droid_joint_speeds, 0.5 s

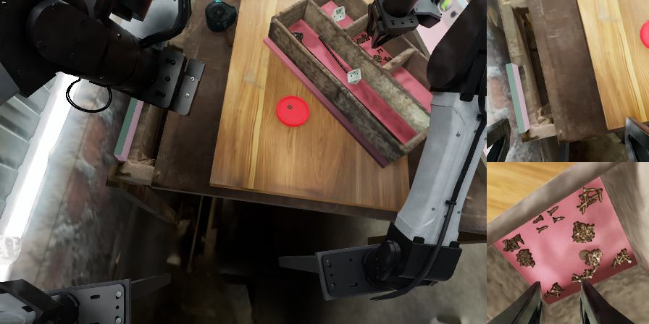R joints -14 145 133 -75 1 75, 484 -391 95, 3 -3 -100, -100 -2 -3, 30. L joints -36 88 77 -53 -5 -8, 307 64 240, 40 -19 -89, -45 -89 -2, 90. Camera 54 2 598, 31 -10 -95, -13 -99 6

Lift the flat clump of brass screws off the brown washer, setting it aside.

[0.00, -0.01, -0.02, 0.02, 0.00, 0.00, 0.68, 0.00, 0.00, 0.00, 0.00, 0.00, 0.00, 0.08]
